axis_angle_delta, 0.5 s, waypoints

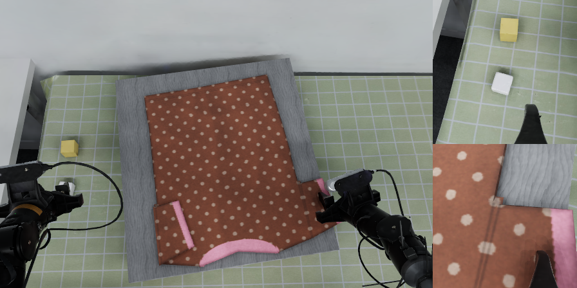R 340 -229 114, 55 30 -78, 38 -92 -8, 43. L 294 351 235, 59 10 -80, 17 -99 0, 44. Camera 91 23 1005, 38 1 -93, 3 -100 0

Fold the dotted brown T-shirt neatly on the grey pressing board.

right position: 0.1 0.3 0.3; rotation: 0.90 -0.18 0.40 0.7; gripper: 4.3
left position: 0.0 0.0 0.0; rotation: -0.99 0.09 0.12 0.1; gripper: 4.4
